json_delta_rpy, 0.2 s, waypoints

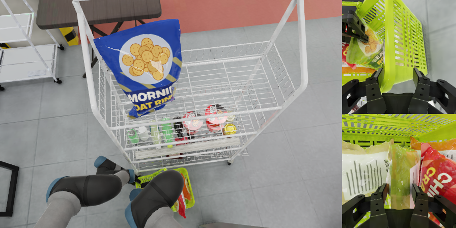R 279 36 179, 2 -44 -90, 5 -90 44, 42. L 384 192 162, -43 -63 -65, 0 72 -70, 50. Camera 152 1 1651, 42 -7 -91, -15 -99 1

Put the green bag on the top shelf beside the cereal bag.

{"right": {"position": {"x": 1.6, "y": 1.4, "z": 1.5}, "rotation": {"roll": 0.2, "pitch": -0.1, "yaw": 0.0}}, "left": {"position": {"x": -0.1, "y": -0.2, "z": 0.1}, "rotation": {"roll": -0.1, "pitch": 0.0, "yaw": 0.1}}}
